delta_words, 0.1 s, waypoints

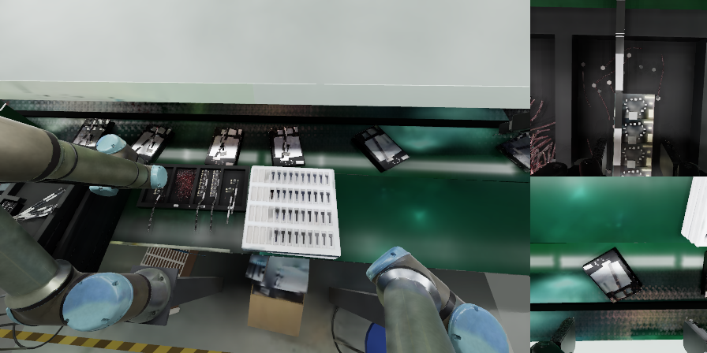R 494 343 257, 3 89 46, -100 -1 8, 88. L -532 854 393, 1 100 0, -100 1 5, 48. Camera 886, -4 90 44, 100 4 0

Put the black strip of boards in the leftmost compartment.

L right 12 up 67 near 3 open 1
